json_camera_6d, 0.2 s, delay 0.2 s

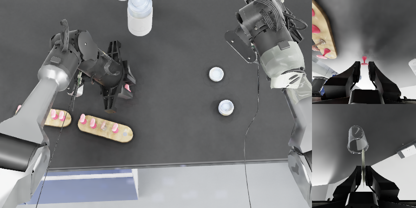R 241 -190 989, 33 -22 92, -72 -69 9, 7. L -62 -37 1089, 44 33 83, 4 -94 35, 18. Camera 1044, 0 -35 -94
{"right": {"position": [0.241, -0.190, 0.989], "rotation": [-0.611, 0.692, 0.385, -0.721, -0.687, 0.091], "gripper": 0.007}, "left": {"position": [-0.062, -0.037, 1.089], "rotation": [-0.896, 0.118, 0.428, 0.044, -0.936, 0.349], "gripper": 0.018}}

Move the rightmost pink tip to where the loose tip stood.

{"right": {"position": [0.249, -0.167, 1.060], "rotation": [-0.614, 0.688, 0.387, -0.718, -0.690, 0.090], "gripper": 0.000}, "left": {"position": [-0.065, -0.036, 1.098], "rotation": [-0.880, 0.133, 0.457, 0.042, -0.935, 0.353], "gripper": 0.006}}
